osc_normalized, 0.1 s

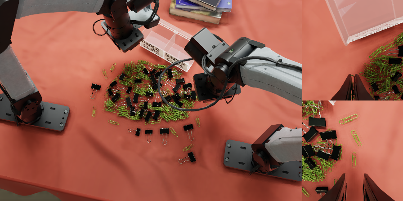R 134 -145 61, 13 5 -99, 39 -92 0, 24. L 228 96 61, 10 -9 -99, -65 -76 0, 5. Camera -215 -61 852, 35 7 -93, 21 -98 0

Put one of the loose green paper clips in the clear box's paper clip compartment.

[0.000, 0.000, 0.000, 0.000, 0.000, 0.000, 0.51, 0.036, -0.046, 0.059, 0.002, 0.007, 0.089, 1.00]
